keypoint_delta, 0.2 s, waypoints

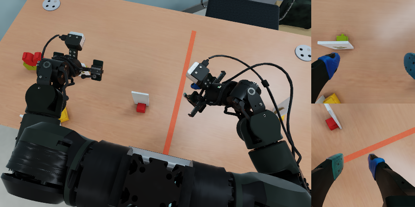R 106 614 298, -51 74 43, 62 -3 79, 32. L -230 635 408, 13 78 61, 98 1 -22, 86. Camera 797, 0 92 39, 100 0 0

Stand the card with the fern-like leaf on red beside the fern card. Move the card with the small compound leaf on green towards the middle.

R443508523492502465479500484 L461507517503498505493498503
